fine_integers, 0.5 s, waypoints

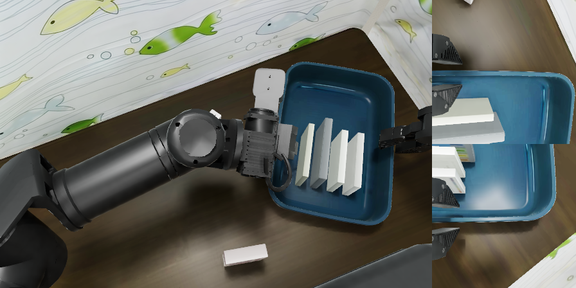R 268 -383 73, 20 6 -98, -53 -83 -16, 31. L 352 -153 72, 17 -29 -94, -54 -83 16, 30. Camera 159 55 766, 33 -13 -94, -36 -93 0
26824,-38334,7280,-28876,8672,-2700,3051,35153,-15339,7150,27742,-7833,3639,3022

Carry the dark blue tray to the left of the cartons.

26950,-38063,4928,-28879,8715,-2661,3064,34989,-15667,4865,27766,-7834,3665,2974
